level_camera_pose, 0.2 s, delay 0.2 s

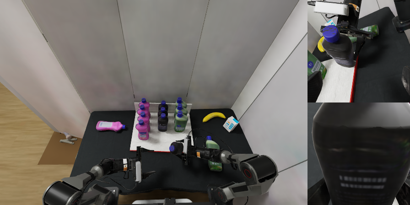R 128 853 357, -78 50 39, 13 -48 87, 70. L -21 781 256, 94 29 20, 6 41 -91, 99. Camera 975, -1 76 65, 100 2 0
R532713339422550539513452587070 L495695314594529520506541409099

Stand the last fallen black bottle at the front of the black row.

R513708323407536512495458591030 L495695314594529519506541409100
